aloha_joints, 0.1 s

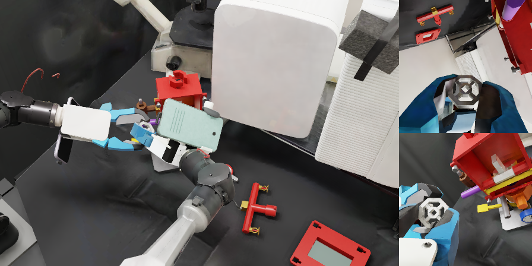R joints 6 76 -59 69 59 88, 318 -5 264, 41 81 -42, 55 -59 -59, 45. L joints 3 74 -49 -82 57 80, 325 4 256, 51 -83 -21, 82 41 39, 36. Camera -191 -482 1119, 53 34 -78, 54 -84 0
[0.045, 1.289, -0.851, -1.430, 1.000, 1.401, 0.27, 0.106, 1.318, -1.032, 1.213, 1.037, 1.543, 0.33]

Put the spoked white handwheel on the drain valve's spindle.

[0.043, 1.283, -0.847, -1.427, 0.998, 1.396, 0.00, 0.106, 1.318, -1.031, 1.213, 1.039, 1.542, 0.50]
